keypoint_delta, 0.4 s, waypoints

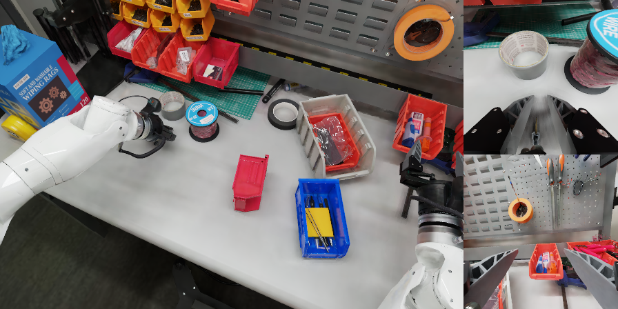R 445 554 333, 30 -3 95, 95 9 -30, 83. L -205 760 539, 26 82 51, 89 0 -45, 23. Camera 772, 0 86 51, 100 0 0

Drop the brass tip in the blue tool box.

L483476471486510489493509485
